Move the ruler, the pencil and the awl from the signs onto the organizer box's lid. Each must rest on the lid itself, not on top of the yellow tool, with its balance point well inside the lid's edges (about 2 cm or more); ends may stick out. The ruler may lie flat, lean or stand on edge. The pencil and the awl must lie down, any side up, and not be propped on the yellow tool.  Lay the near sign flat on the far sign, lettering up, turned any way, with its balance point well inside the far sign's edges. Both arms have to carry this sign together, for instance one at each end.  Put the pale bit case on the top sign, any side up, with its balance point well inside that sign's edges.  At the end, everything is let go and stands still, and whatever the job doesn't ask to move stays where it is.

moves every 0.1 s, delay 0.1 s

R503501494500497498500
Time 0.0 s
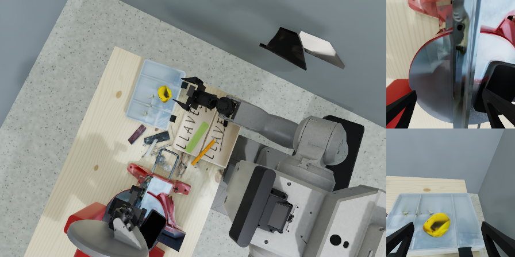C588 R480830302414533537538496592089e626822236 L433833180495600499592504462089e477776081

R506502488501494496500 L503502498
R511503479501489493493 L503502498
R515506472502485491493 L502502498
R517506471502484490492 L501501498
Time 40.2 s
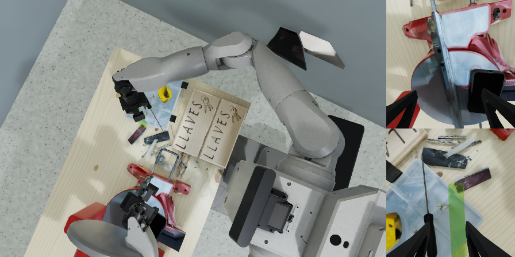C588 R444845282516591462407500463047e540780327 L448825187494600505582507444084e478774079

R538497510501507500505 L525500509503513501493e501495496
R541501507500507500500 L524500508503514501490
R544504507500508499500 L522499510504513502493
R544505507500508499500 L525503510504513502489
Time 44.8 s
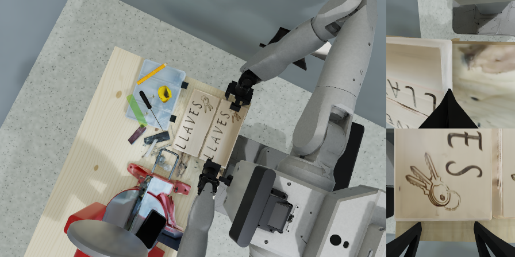C588 R544870294484592463407499538069e621742346 L518870224512593534466537413000e489804100

R494498475 L512491524503500499500
R492498470497499501500 L514488529505500498500
R493493471496499501500 L514482528508501497500
R494488471494498502500 L514477527509501496500
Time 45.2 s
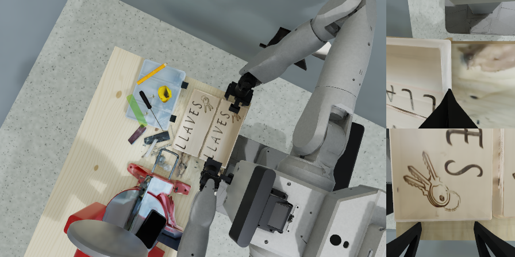C588 R544870294486594468408499540069e621742346 L518871224509596528466529411000e489806103

R494481471493498503500 L513471526510500496500
R494474472493498503500 L515465525510501495500
R494470472492498503500 L514461525510501496500
R492469471492498503500 L511462525510501496500
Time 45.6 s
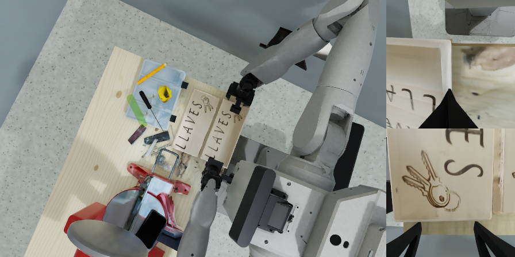C588 R546866294486594469408499540069e622739346 L519865225510596528466529411000e489806104

R491476470492497503500 L511471524510501496500
R491484470492498503500 L511480523510501496500
R490489470491498504500 L512484522509501496500
R489489471492498504500 L513485521509501496500
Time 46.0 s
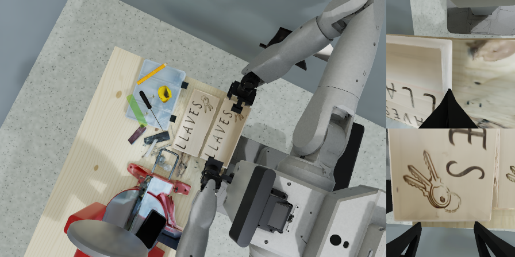C588 R547863294488594469408501539070e623736346 L519862225510595528466530411000e488805104

R489489471492498504500 L514484521509501496500
R489489471492498504500 L514484521509501496500
R489489471492498504500 L514485521509501496500
R489489471492498504500 L514485521509501496500
R476489475492497504500 L504485524509499496500
R464489479492495504500 L495485527509498496500
R445489486492493505500 L484485531509496496500
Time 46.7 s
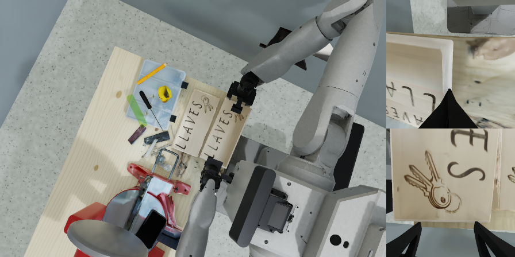C588 R544863294490594468407503537070e621739346 L515862226509596528468529410000e487805105

R435489490492492506500 L478484534510495496500
R432490490493492506500 L477485534510495496500
R434491489493492505500 L477485535509495496500
R443492486493493505500 L484487533509496497500
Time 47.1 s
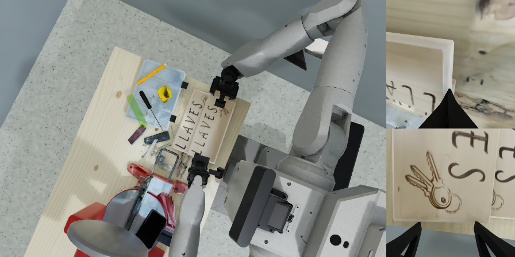C588 R524863300493594466404503528070e613749347 L501862230506595529477530407000e484804106

R450493485493493505500 L489488532509496497500
R468496479493495504500 L501492529510499496500
R480500476493497504500 L507495527510501496500
R489501473492498503500 L512496526510502497500
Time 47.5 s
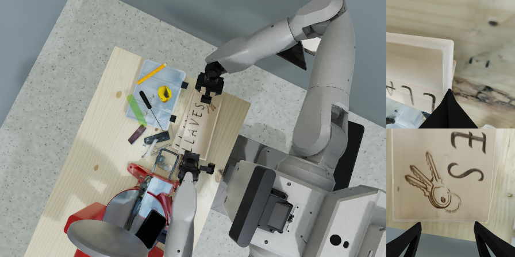C588 R513864304493594466403501524070e606756347 L494864232504595530482530406000e483803108

R491503473492498503500e496515496 L514497525509502497500
R494501479493498503500e499511496 L512497518509502497500
R501502482492499501500 L510498510509502497500
R505499491493498500500 L506498499507501497500
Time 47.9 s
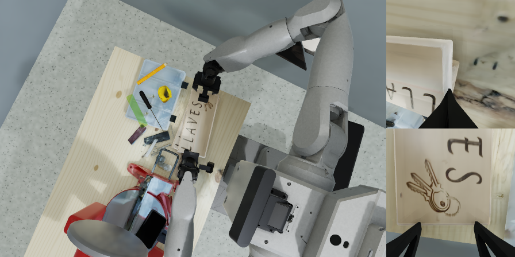C588 R509863301489591460403499523070e606758346 L495865236506593537481538409000e483803107

R508502511 L500503485
R506500521 L495504478
R507499523 L494501478
R505499515 L497499488
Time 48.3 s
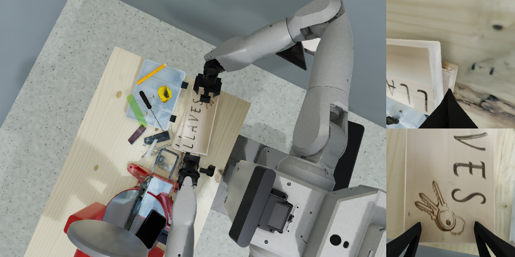C588 R511864303490590457402500522070e606758346 L495865230507592538481539410000e484801103

R502499507 L500499496
R500500502
L501499501
hold
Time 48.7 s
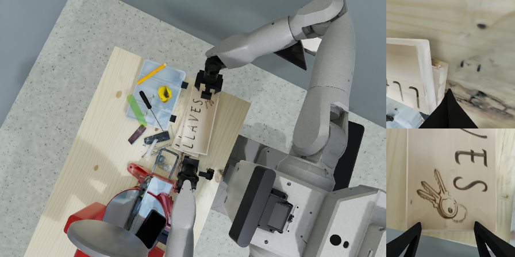C588 R512864305491590458402500522070e607756347 L495865228507592538481539410000e484800100

hold
hold
R501490502 L499490501
R503480504 L498480501
R505473508 L497471501500498500500
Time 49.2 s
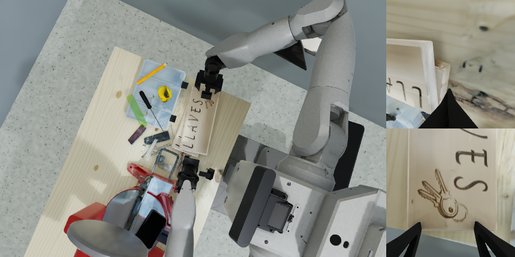C588 R513861305491590457402501522070e608754347 L496862229509592539481540410000e483799100

R506471512 L494466501
R508470513 L492463500499498500500
R510469512 L492462500499497500500
R511471514 L483460503497492499514
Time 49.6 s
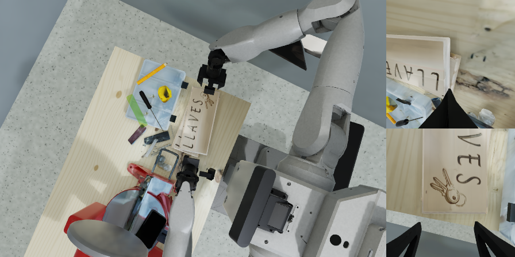C588 R516850309491590458402501522070e613745348 L494848230509592538484539409000e480797101

R512473515 L476460504495488496506
R508484509 L470472507494483494507
R503494503 L469486508492479493500
L469497507490477492509
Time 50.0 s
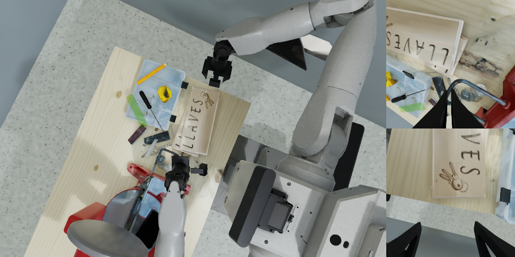C588 R520843315491591459403500523070e617738348 L483836231508595532510531405007e475796106

R499500497 L469500508490477491506
L467500509491477492509
L464498509491476492507
L466500508490476492510e483493521
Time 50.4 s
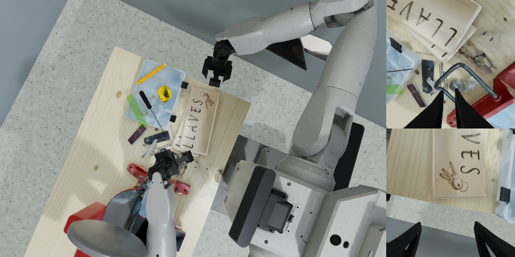C588 R520843314491591459403500522070e617738348 L470837233513597521544513411019e472797114

L467501508490477492507e481489520
L466502507491477492510
L468505507491477492507
L471516507492481493506e490495518
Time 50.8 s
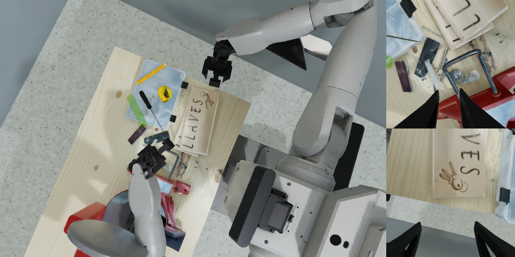C588 R520843314491591459403500522070e617738348 L457838235519597514572496431031e467795122

L473524507493485494500e490495517
L472532505495488496500
L473538505496490498500
L484537504497493497500
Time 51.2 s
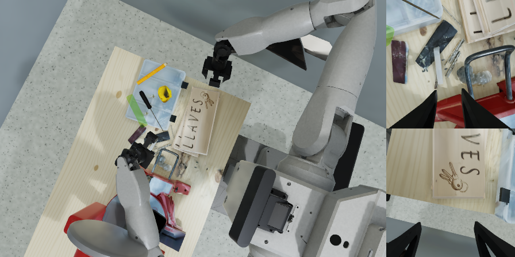C588 R520843314491591459403500522070e617738348 L446850237523597510583486446033e466796128

L492533503497495497500
L498519502498497498500e500502507
L500506502e497498502
L499498501
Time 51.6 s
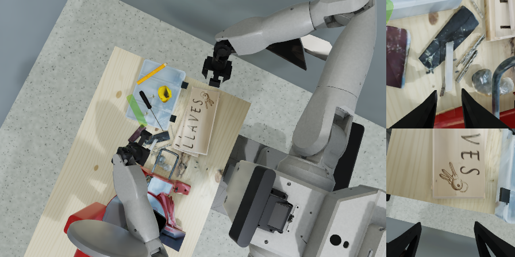C588 R520843314491591459403500522070e617738348 L446861238527596508584481450033e467798132

L495496500
L497497499
hold
hold
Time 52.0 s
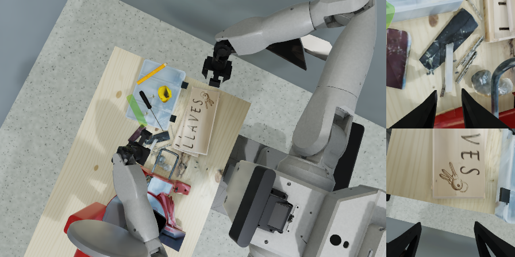C588 R520843314491591459403500522070e617738348 L445859239526596509585482450033e467798132

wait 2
L503510502500501500500
L506519504500502500500
L509524503500502500500
L513525504500503499500
L511521502
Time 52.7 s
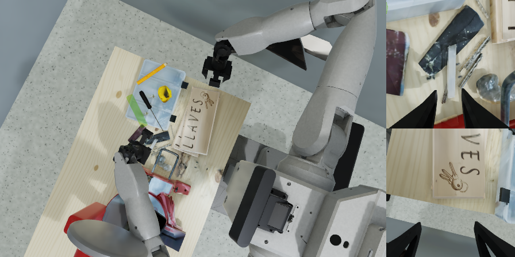C588 R520843314491591459403500522070e617738348 L446866240526596509584482448033e468800134

L506515501
L504512501
L504512501
L503508501
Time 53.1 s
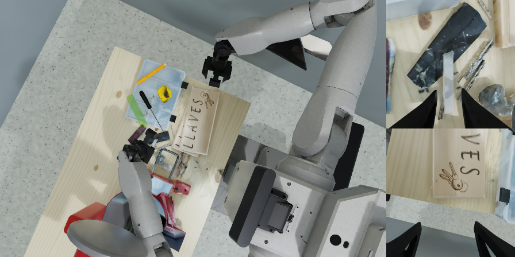C588 R520843314491591459403500522070e617738348 L447871240526596508584482448033e470802135

L503504500
L501502499500500500466
L501502499500500500466
L501502499500500500481
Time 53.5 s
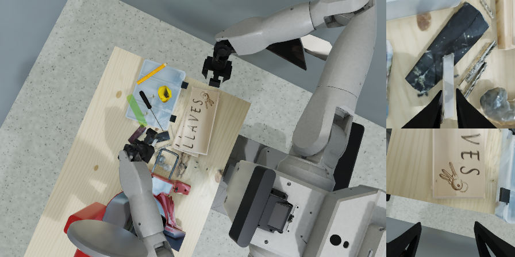C588 R520843314491591459403500522070e617738348 L448871241526596509583482448005e471802135

L502503499500500500495
L502503499
L502503499
L501503499
L501498499
L501494499
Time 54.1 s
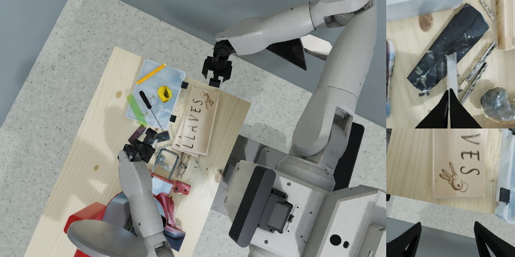C588 R520843314491591459403500522070e617738348 L448871241526596509584482448002e471802135

L500484499
L498475500
L492463499
L488454499
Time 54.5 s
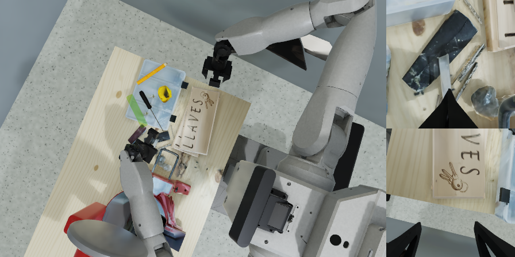C588 R520843314491591459403500522070e617738348 L450865240527596507583480447000e469800134

L487457500
L489466500
L495481501e489487498
L498491500e492491499
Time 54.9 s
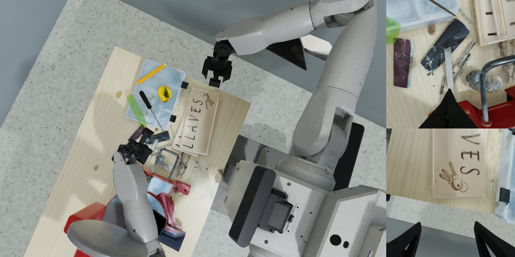C588 R519843314491591459403500522070e617738348 L446852240526596509583482447000e465795132

L498495500
L497496501
L497496501
L498496501
L498497501
L498498500
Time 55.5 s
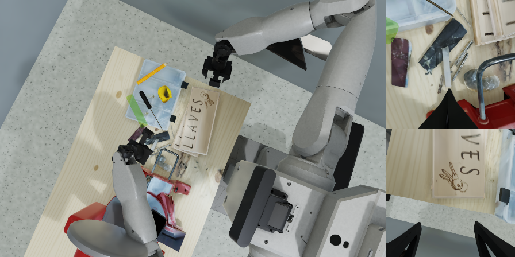C588 R519843314491591459403500522070e617738348 L447852240527596508583481447000e464794132

hold
hold
hold
L502510500498499503515
L504520499497498505515
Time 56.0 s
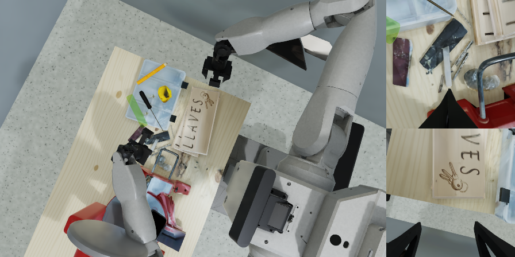C588 R519843314491591459403500522070e617738348 L446852240525596508584482449002e464794132

L506529499496498506524
L509533499496497505514
L509531500497498503507
L509527501498499502500
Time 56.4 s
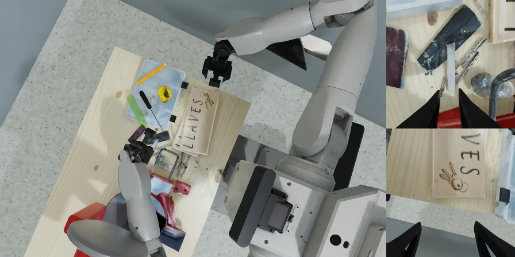C588 R519843314491591459403500522070e617738348 L447863239518598504587486453026e466797132

L504516501
L503506501
L502501501
hold
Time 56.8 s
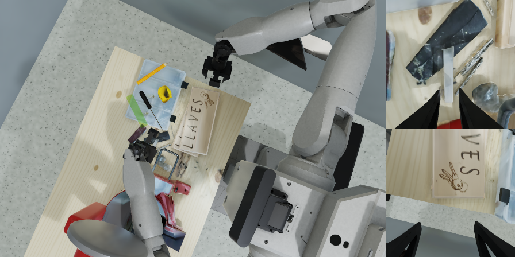C588 R519843314491591459403500522070e617738348 L448867239517599503588486454026e468799134

hold
L502507502
L503513503
L504514503
L505513501
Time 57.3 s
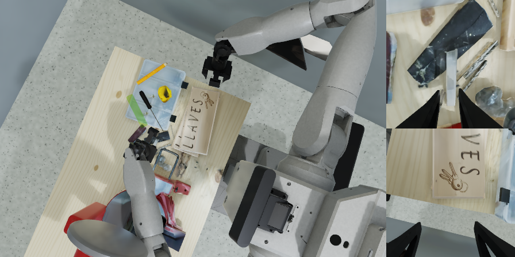C588 R519843314491591459403500522070e617738348 L449870240516599503588487454026e469800134

L504512500
L503511500e511511502
L503507500e510509502
L506505500
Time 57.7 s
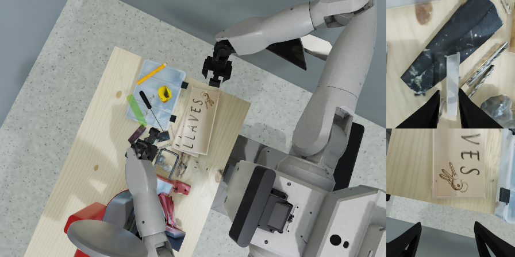C588 R519843314491591459403500522070e617738348 L448873240515599503588488454026e471802135

L505504500
L504503500
L504503500
L504503500
L504503500
L504503500
L504503500500501499474
L504503501500501499474
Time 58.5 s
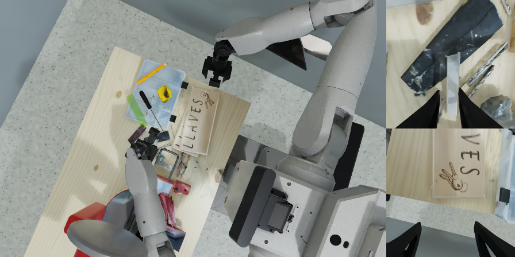C588 R519843314491591459403500522070e617738348 L449873240516599503588487454013e472803135

L502498501500500500487
L501494500500500500487
L500484499500500500487
L498476499e496496496
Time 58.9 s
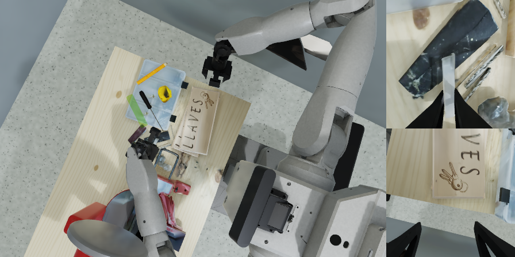C588 R519843314491591459403500522070e617738348 L451872240517599503587487453013e471802135

L493461499e490490494
L489453499
L491456498
L490463500
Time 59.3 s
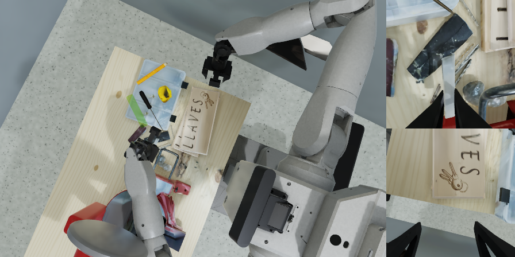C588 R519843314491591459403500522070e617738348 L450857240517598503587486453013e468799134

L493479500
L495491499
L498498498
L499499498
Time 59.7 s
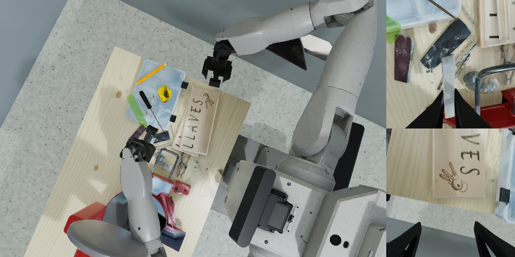C588 R519843314491591459403500522070e617738348 L448851241516599504587488453013e465796133

L499499499
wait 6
L505490502500502500490
L510480505500504501490
L520472512500508502490
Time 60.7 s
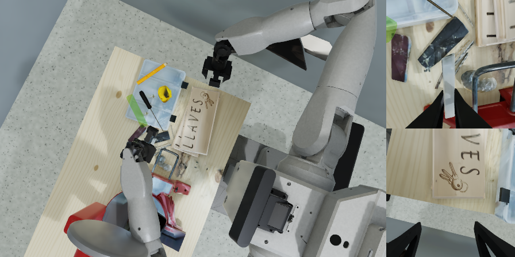C588 R519843314491591459403500522070e617738348 L451849240517599502586486451013e464794134

L527468518501511503490
L536477523501515503490e482481520
L545487527501518503490e484483527
L547493528501520504490
